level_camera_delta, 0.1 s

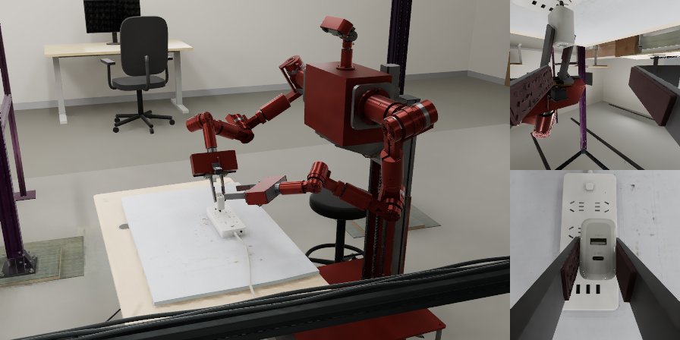R -128 780 1839, 17 85 -51, -95 -1 -32, 27. L -73 721 1749, -86 25 44, -46 0 -89, 75. Camera 870, 0 34 94, 100 0 0

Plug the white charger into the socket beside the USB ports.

R500502501500501499473 L500500500500500500501
